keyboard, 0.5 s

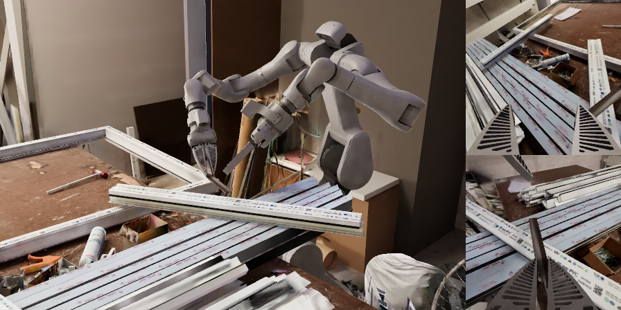R -83 662 1645, 20 70 -68, -97 3 -25, 17. L -11 557 1414, -68 72 -13, 8 25 96, 119. Camera 887, 0 34 94, 100 0 0

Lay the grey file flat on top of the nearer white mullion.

R> d18 f30 s18 q3 x17
